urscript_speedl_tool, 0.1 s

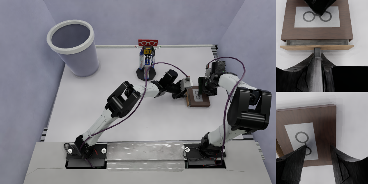R 399 802 437, 4 94 34, 100 -1 -8, 49. L 288 821 439, 91 41 -1, -1 0 -100, 12. Camera 851, 0 87 49, 100 0 0

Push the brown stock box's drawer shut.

speedl(in_tool([-0.003, 0.005, -0.001, 0.00, 0.00, 0.00]), a=5) # right
rq_move(108) # right
speedl(in_tool([0.000, 0.000, 0.000, 0.00, 0.00, 0.00]), a=5) # left
rq_move(255) # left
